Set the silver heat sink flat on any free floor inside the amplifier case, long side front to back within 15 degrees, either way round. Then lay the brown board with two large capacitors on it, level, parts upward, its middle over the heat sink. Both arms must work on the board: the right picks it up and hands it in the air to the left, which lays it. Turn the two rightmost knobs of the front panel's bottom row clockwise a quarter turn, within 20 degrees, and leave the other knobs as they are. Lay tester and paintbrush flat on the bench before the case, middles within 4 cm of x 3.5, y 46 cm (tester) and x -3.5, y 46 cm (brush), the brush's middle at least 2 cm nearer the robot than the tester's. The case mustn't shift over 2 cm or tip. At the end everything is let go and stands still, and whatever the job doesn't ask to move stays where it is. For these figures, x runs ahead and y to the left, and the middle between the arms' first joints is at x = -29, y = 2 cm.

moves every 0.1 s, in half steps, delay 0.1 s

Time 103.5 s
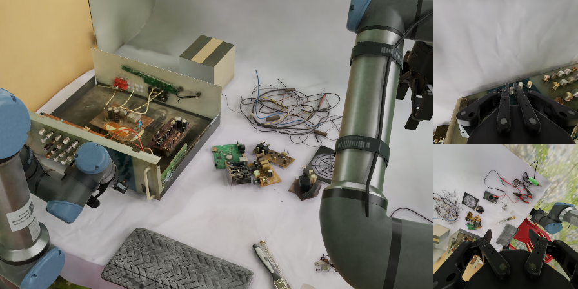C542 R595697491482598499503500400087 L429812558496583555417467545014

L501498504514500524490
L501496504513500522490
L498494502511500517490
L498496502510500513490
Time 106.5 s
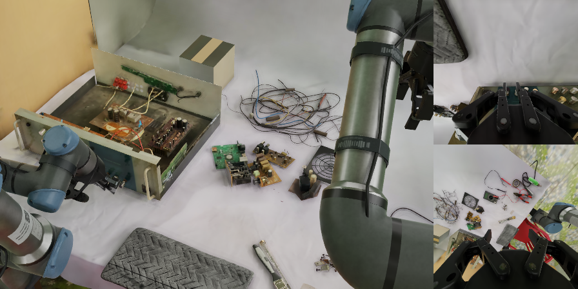C542 R595697491482598499503500400087 L430809549522591536412502547025

L504504497481500466500
L502504500486500476500
L504504497487500478500
L504506497486500476500
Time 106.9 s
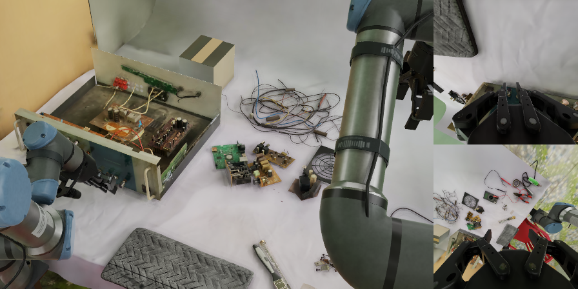C542 R595697491482598499503500400087 L431810549542587525415528545025

L502504498486500476500
L502504500486500476500
L502504500486500474500
L502502502486500476500
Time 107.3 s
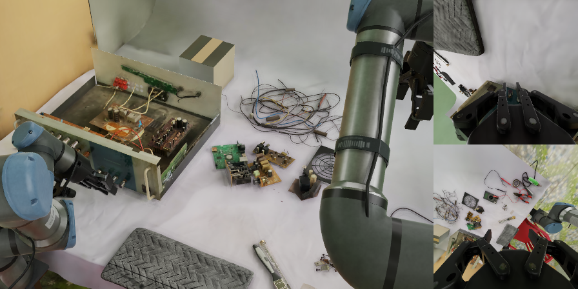C542 R595697491482598499503500400087 L432811548555582517421545542025

L502502500486500476500
L504504497486500474500
L502502500488498473500
L502502500486500472500
